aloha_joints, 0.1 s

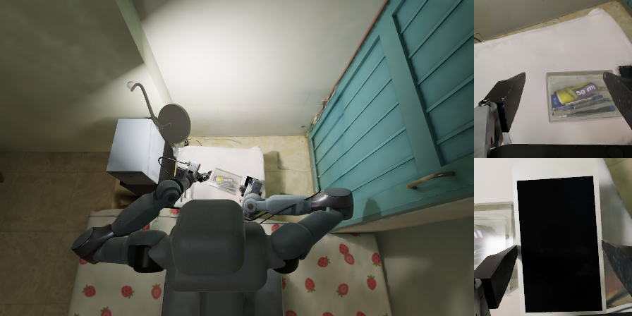R joints -13 40 -72 125 109 23 73, 335 -140 69, 47 -2 -88, -30 -95 -13, 77. L joints 58 -33 1 -135 -84 43 -40, 398 94 222, 58 -40 -71, -43 -89 15, 71. Camera -13 -50 1416, 37 -1 -93, -1 -100 1
[1.010, -0.584, 0.019, -2.362, -1.461, 0.749, -0.693, 0.70, -0.228, 0.700, -1.248, 2.186, 1.896, 0.393, 1.269, 0.76]

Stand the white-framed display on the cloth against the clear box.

[0.778, -0.568, 0.222, -2.315, -1.597, 0.756, -0.686, 0.60, -0.266, 0.639, -1.289, 2.222, 1.771, 0.449, 1.164, 0.70]
